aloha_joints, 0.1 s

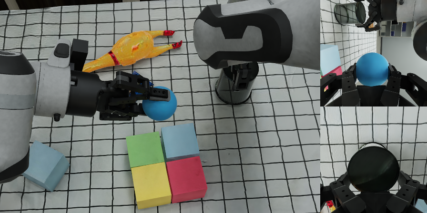R joints 9 24 0 -118 0 140 54, 579 -163 87, -2 0 -100, -100 1 2, 85. L joints 2 4 -5 -142 -80 108 9, 437 19 221, 0 -94 -34, 0 -34 94, 49. Camera 112 29 839, 46 -3 -89, -6 -100 0
[0.033, 0.063, -0.079, -2.480, -1.398, 1.881, 0.150, 0.58, 0.156, 0.412, -0.008, -2.061, 0.005, 2.446, 0.942, 1.00]

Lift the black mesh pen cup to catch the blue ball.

[0.033, 0.064, -0.079, -2.480, -1.398, 1.881, 0.150, 0.11, 0.128, 0.407, -0.012, -2.088, 0.002, 2.493, 0.913, 1.00]
